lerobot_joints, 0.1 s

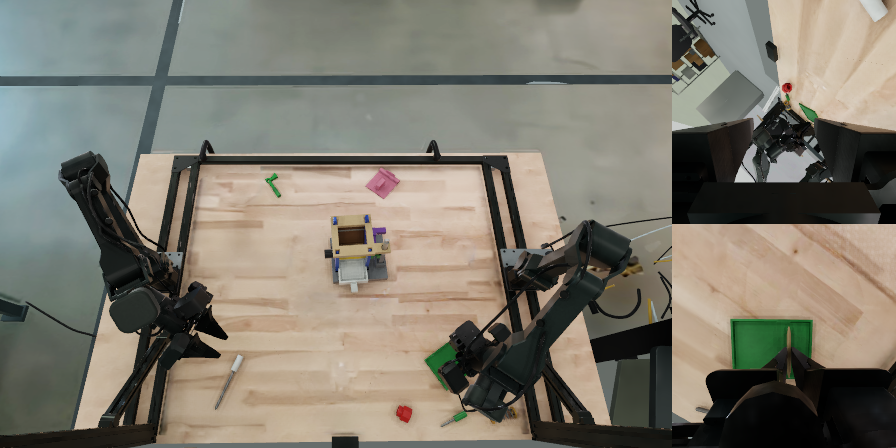R joints 56 98 54 -51 13 112, -188 -283 35, 21 14 -97, 57 -82 0, 4. L joints -60 39 19 -11 -28 -64, -182 265 163, -43 -79 -44, 74 -3 -67, 51. Camera -302 28 1027, 42 -1 -91, 0 -100 1
{"right_j1.pos": 55.5, "right_j2.pos": 98.3, "right_j3.pos": 54.1, "right_j4.pos": -50.9, "right_j5.pos": 13.4, "right_j6.pos": 111.7, "right_grip.pos": 5, "left_j1.pos": -59.7, "left_j2.pos": 38.7, "left_j3.pos": 19.0, "left_j4.pos": -10.9, "left_j5.pos": -28.0, "left_j6.pos": -63.9, "left_grip.pos": 64}

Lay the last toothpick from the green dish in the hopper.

{"right_j1.pos": 52.3, "right_j2.pos": 99.0, "right_j3.pos": 58.5, "right_j4.pos": -53.1, "right_j5.pos": 13.1, "right_j6.pos": 105.1, "right_grip.pos": 0, "left_j1.pos": -59.7, "left_j2.pos": 38.7, "left_j3.pos": 19.0, "left_j4.pos": -10.9, "left_j5.pos": -28.0, "left_j6.pos": -63.9, "left_grip.pos": 65}
